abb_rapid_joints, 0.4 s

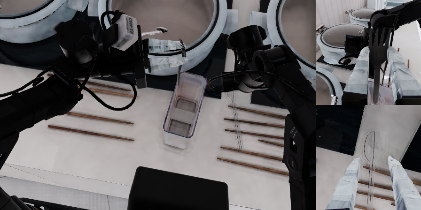R joints 28 135 -125 62 -5 12, 423 -122 52, 19 7 -98, 26 -97 -2, 40. L joints -27 97 -63 -40 -46 0, 348 33 327, 29 -96 3, -96 -29 3, 25. Camera 58 16 884, 31 6 -95, 19 -98 0
T_ROB_R: MoveAbsJ [27.9,134.6,-125.4,62.4,-4.9,12.0], vmax, fine, tool0;
T_ROB_R: g_MoveTo 40.1;
T_ROB_L: MoveAbsJ [-27.0,96.6,-63.0,-40.2,-46.5,-0.1], vmax, fine, tool0;
T_ROB_L: g_MoveTo 24.8;

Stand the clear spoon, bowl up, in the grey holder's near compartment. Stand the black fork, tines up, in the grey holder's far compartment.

T_ROB_R: MoveAbsJ [27.9,136.1,-127.3,63.6,-5.2,12.1], vmax, fine, tool0;
T_ROB_R: g_MoveTo 41.4;
T_ROB_L: MoveAbsJ [-28.8,98.4,-64.6,-42.3,-45.2,-0.8], vmax, fine, tool0;
T_ROB_L: g_MoveTo 0.0;
